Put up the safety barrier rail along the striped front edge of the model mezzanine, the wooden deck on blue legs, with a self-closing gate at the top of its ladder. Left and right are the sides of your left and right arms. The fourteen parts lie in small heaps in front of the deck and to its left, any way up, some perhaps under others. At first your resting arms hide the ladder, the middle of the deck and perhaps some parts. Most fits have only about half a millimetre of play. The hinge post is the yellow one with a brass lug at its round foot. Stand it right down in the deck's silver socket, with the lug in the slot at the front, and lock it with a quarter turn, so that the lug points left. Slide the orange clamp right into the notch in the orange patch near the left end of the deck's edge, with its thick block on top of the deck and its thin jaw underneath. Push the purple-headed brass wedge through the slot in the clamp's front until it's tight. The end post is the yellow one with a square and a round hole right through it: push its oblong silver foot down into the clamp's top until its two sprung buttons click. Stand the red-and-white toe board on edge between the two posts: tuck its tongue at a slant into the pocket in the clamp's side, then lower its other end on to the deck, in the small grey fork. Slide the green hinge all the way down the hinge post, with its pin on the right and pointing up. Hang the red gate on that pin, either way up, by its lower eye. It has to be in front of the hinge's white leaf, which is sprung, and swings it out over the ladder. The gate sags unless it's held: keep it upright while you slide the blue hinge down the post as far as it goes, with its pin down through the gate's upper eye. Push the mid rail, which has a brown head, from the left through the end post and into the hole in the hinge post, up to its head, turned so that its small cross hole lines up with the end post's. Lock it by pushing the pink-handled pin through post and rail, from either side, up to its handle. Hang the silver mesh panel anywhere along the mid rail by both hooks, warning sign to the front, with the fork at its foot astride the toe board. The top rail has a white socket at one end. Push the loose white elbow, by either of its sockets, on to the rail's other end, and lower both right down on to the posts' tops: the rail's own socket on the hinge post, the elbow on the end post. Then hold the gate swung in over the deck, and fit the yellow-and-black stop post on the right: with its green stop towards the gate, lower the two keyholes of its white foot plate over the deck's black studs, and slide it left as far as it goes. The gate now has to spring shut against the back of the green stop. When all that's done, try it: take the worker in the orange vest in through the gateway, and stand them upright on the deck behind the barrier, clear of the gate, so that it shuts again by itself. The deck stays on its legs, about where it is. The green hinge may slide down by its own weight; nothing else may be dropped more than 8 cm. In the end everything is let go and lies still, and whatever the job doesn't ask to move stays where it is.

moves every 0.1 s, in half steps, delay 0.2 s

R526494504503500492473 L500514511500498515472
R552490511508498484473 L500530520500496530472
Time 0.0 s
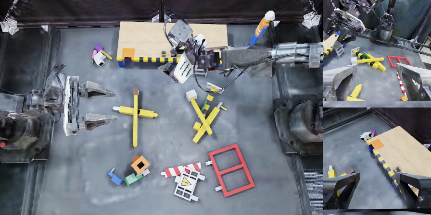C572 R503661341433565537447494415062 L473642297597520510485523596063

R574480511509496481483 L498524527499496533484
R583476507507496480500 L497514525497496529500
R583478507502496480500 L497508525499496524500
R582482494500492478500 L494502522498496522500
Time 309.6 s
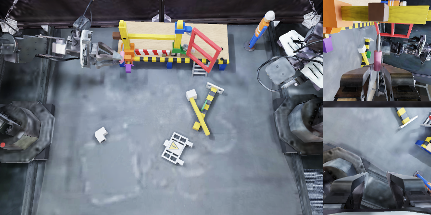C572 R585647319499600500548501413032 L472659340596527498473596498010

L506490504
L506488504
L506488504
L506488504
L503492503
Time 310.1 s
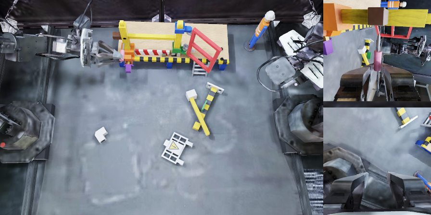C572 R585647319499600500548501413032 L472659341596527498473596498010

L503494501
hold
hold
hold
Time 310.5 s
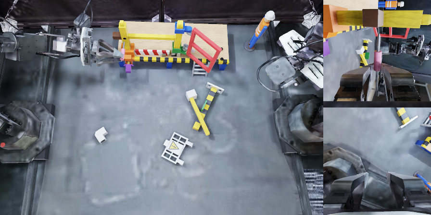C572 R585647319499600500548501413032 L472658341597525498475597499010

hold
L500500504
L500502511496500502490
L502502514
L500502511
L499502507
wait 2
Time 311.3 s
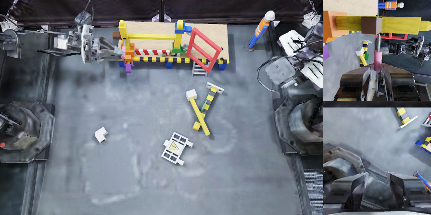C572 R585647319499600500548501413032 L473657343597525497475597499010

hold
hold
hold
hold
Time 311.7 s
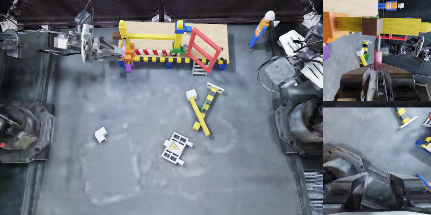C572 R585647319499600500548501413032 L473658343597526497474597499010

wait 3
L500500500500498500490
hold
L500502500501496502490
L500502500
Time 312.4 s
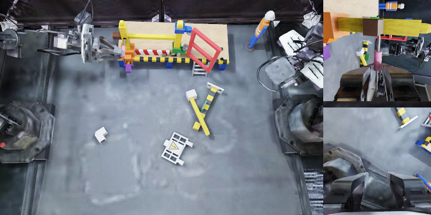C572 R585647319499600500548501413032 L472658344597526498474597498010

L499502498
hold
L498498496
L499498498
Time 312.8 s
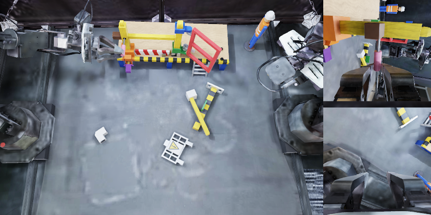C572 R585647319499600500548501413032 L472658345596526499474596497010

hold
L501498502
L500498504
L500500506
L501498513
L501498517
L500500522
L501500519
L501500519
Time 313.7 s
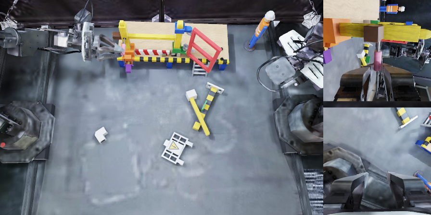C572 R585647319499600500548501413032 L472658346596527499473596498010

L500500522
L500502520
L499502518
L500500500500500500490
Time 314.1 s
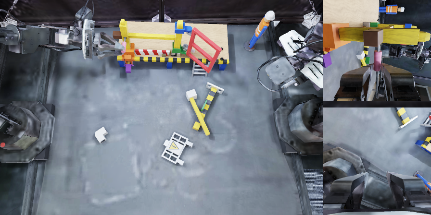C572 R585647319499600500548501413032 L473658347596526498474596498010

L500500500
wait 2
L499500503500498500524
L499500503500498500524
L499500503500500500518
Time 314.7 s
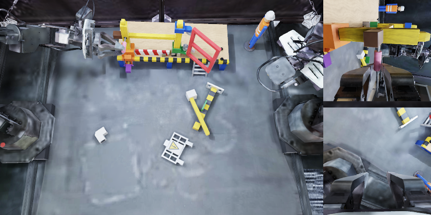C572 R585647319499600500548501413032 L473658347596526497474596499013

hold
hold
hold
hold
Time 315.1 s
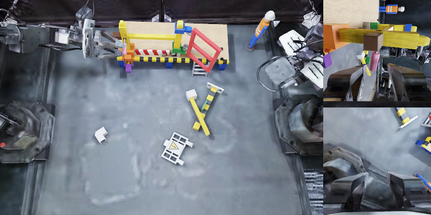C572 R585647319499600500548501413032 L473658348596526498474596499032

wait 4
L502500488
L501500482
L501500476
L501498476
L500496474
L500498474
L499498472
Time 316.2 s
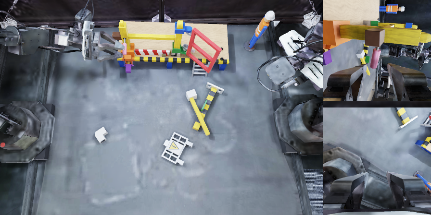C572 R585647319499600500548501413032 L473658346597526498474596497032

L501498471
L501498476
L500498480
L500498485
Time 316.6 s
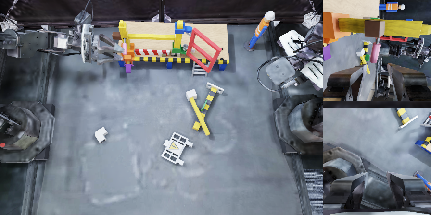C572 R585647319499600500548501413032 L472658344597526498474597497032

L499500487503502501473
L501500487503502501473
L502498488502502499485
L500498489
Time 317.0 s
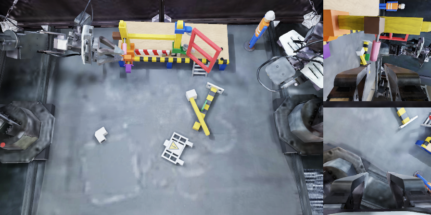C572 R585647319499600500548501413032 L472658343597526498474596497013

L501498491
L500498494
L500498496
hold
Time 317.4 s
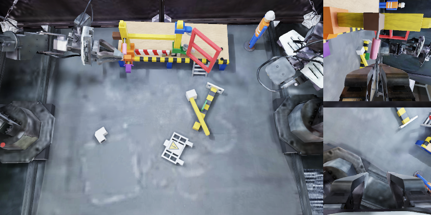C572 R585647319499600500548501413032 L472658342597526498474597498003

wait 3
L500500504
L499500509
L499500513
L501500519
L501500523
